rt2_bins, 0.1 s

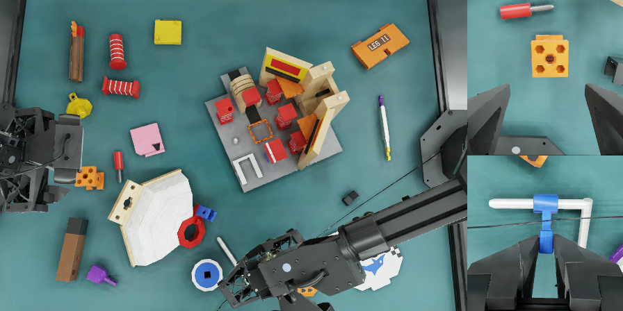R -194 -51 34, 0 1 -100, -58 82 1, 11. L -42 275 116, 0 -25 -97, -100 -3 0, 59. Camera -158 14 784, 21 -3 -98, 0 -100 3

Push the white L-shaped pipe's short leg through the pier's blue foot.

0 128 128 128 128 128 128 164 128 128 128 128 128 128 50
